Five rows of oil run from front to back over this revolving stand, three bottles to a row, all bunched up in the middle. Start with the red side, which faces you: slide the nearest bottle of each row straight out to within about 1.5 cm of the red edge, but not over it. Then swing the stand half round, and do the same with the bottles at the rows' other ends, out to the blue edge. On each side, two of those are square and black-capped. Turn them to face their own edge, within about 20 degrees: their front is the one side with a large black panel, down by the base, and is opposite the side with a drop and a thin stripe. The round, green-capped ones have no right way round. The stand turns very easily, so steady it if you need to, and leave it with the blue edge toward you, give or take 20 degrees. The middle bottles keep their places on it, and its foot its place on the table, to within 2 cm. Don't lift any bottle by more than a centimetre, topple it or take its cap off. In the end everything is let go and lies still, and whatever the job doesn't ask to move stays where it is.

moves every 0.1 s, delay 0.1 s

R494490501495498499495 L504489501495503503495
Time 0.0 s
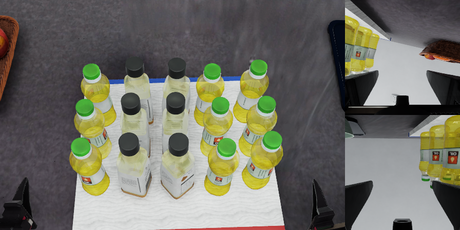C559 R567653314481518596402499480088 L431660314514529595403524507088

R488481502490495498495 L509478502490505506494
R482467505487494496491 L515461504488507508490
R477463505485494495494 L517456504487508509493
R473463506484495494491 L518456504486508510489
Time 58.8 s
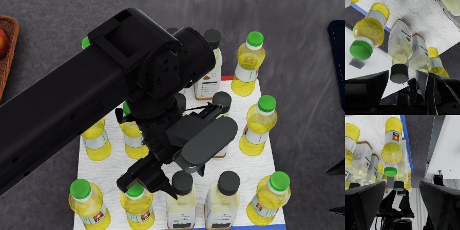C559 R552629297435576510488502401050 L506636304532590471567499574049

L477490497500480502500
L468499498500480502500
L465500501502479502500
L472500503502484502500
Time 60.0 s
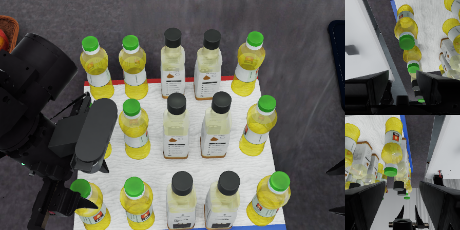C559 R552629297435576510488502401050 L472631299543590494513501599049

L470500500501485502500
L472500499501487502500
L473501500500487502500
L473500499500488502500
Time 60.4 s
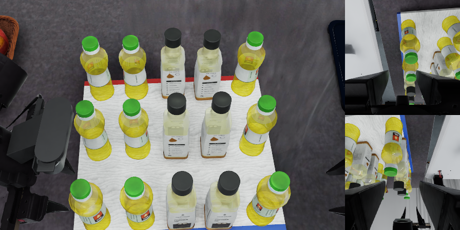C559 R552629297435576510488502401050 L461630298544590501496501600049

L478500499500490503500
L483501500500492502500
L485501500501492502500
L487501500501493502500
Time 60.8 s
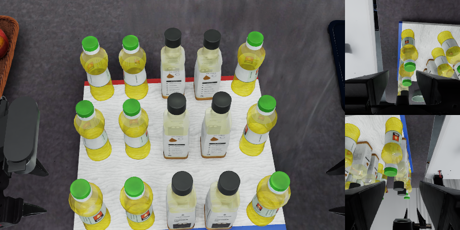C559 R552629297435576510488502401050 L456630297543590505487501599049

L489501500501494502500
L489502501500494503500
L488502501500494503500
L488501501500495503500
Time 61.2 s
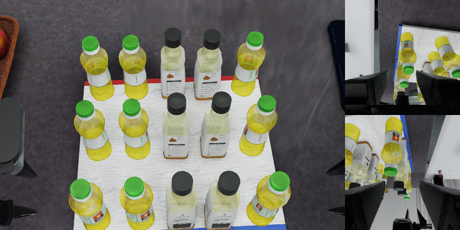C559 R552629297435576510488502401050 L454630297543590508481501598049

L491502501500496502500
L494502501501498502500
L496502501
L497501502
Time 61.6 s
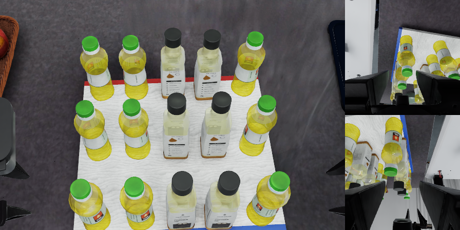C559 R552629297435576510488502401050 L452630296542590508478501598049

L497501503
L497501503
L497501502
L498501502
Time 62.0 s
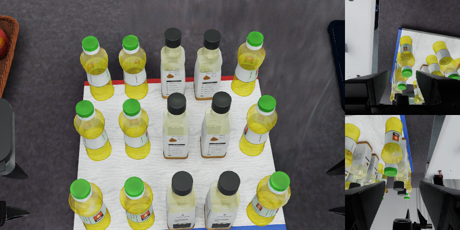C559 R552629297435576510488502401050 L451630297541591509478500597049

hold
hold
hold
hold
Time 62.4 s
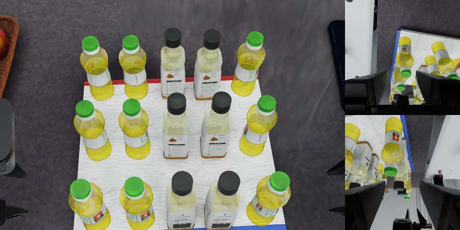C559 R552629297435576510488502401050 L451630297541591510477500597049

hold
hold
hold
hold
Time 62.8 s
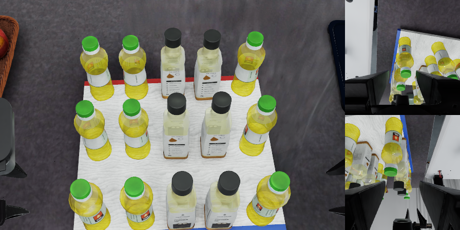C559 R552629297435576510488502401050 L451630297541591509477500597049

hold
hold
hold
hold
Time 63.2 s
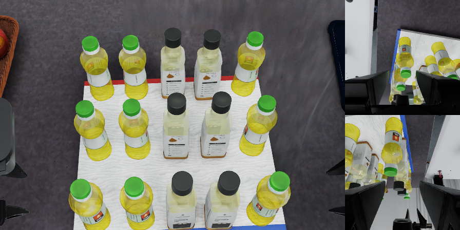C559 R552629297435576510488502401050 L451630297541591509477500597049

hold
hold
hold
hold
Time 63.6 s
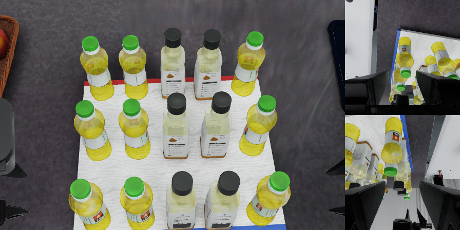C559 R552629297435576510488502401050 L451630297541591509477500597049

done
